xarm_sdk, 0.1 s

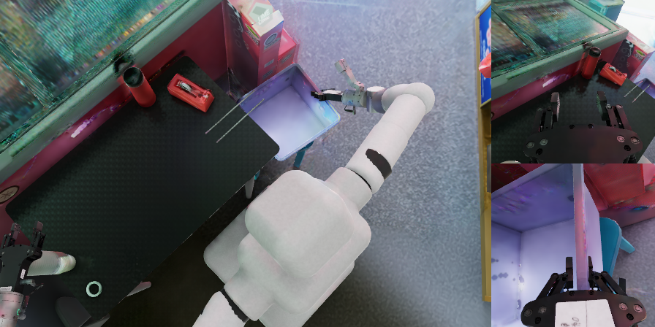R 318 -522 -143, 76 23 -61, -13 -86 -49, 13. L 428 411 424, 69 -66 -29, -63 -75 20, 47. Camera 48 114 1316, 17 -16 -97, -69 -72 0
right.set_servo_cartesian([317.8, -521.7, -143.2, -141.2, -38.6, -35.0])
right.set_gripper_position(162)
left.set_servo_cartesian([428.5, 410.5, 424.2, 145.6, -69.7, -7.4])
left.set_gripper_position(575)

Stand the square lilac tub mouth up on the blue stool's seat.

right.set_servo_cartesian([326.8, -501.6, -158.7, -140.3, -38.7, -36.3])
right.set_gripper_position(0)
left.set_servo_cartesian([428.5, 410.6, 424.4, 145.4, -69.7, -7.3])
left.set_gripper_position(591)
